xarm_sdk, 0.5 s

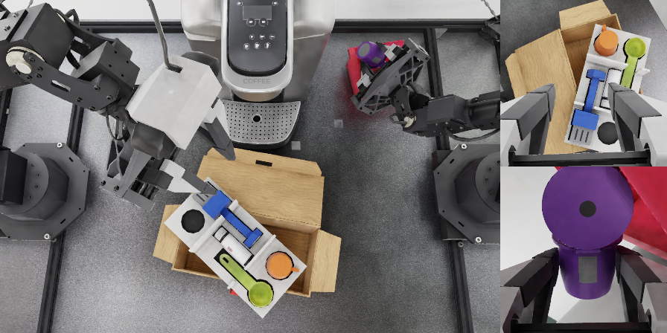R 270 -232 110, 88 18 -43, -45 55 -70, 40. L -52 47 397, -29 -58 -76, -90 43 2, 39. Camera -165 1 815, 27 2 -96, 1 -100 -2
right.set_servo_cartesian([270.3, -231.6, 110.0, -121.6, 34.8, -97.8])
right.set_gripper_position(479)
left.set_servo_cartesian([-52.5, 46.9, 396.7, 178.7, -40.6, -114.4])
left.set_gripper_position(468)

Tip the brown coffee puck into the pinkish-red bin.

right.set_servo_cartesian([270.3, -234.5, 105.2, -121.8, 33.5, -98.3])
right.set_gripper_position(355)
left.set_servo_cartesian([-52.5, 46.9, 396.8, 178.8, -40.6, -114.4])
left.set_gripper_position(478)
